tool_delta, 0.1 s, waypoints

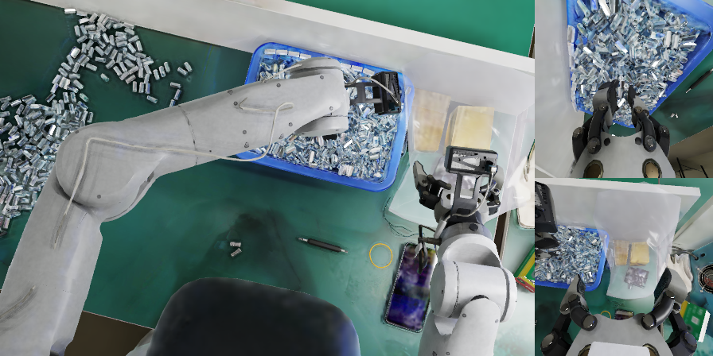R 303 1052 214, 10 54 83, 99 0 -11, 121. L 111 1128 320, 17 97 18, 12 16 -98, 14. Camera 1266, 0 98 18, 100 0 0

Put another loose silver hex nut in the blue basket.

L499499500500500499497
